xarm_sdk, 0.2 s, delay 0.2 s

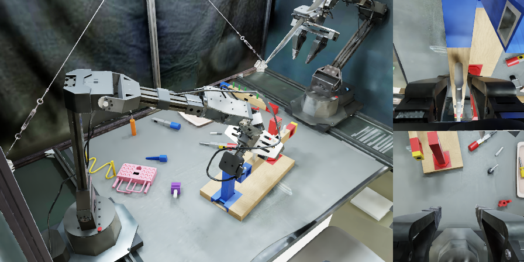R -1 -287 302, 0 44 -90, 100 1 0, 40. L -139 19 157, 10 -48 -87, 98 19 1, 20. Camera -573 586 755, 63 -49 -60, -62 -79 0
right.set_servo_cartesian([-1.0, -287.2, 302.4, 180.0, -26.1, 90.4])
right.set_gripper_position(547)
left.set_servo_cartesian([-139.4, 18.8, 156.6, 179.6, 29.2, 100.7])
left.set_gripper_position(268)

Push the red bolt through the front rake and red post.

right.set_servo_cartesian([-1.0, -287.4, 302.2, 180.0, -26.1, 90.4])
right.set_gripper_position(542)
left.set_servo_cartesian([-132.4, 19.1, 160.3, 180.0, 30.2, 101.1])
left.set_gripper_position(0)
